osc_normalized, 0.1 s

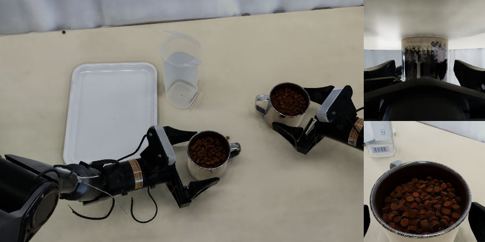R 430 -271 52, 64 67 -39, 72 -69 -1, 100. L 339 -71 49, 28 -91 -31, 96 29 0, 100. Camera 6 -8 836, 47 -4 -88, -9 -100 -1

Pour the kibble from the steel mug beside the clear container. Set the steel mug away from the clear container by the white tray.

[0.008, 0.008, -0.004, 0.000, 0.000, 0.000, -0.91, 0.004, -0.011, -0.004, 0.000, 0.000, 0.000, -0.93]
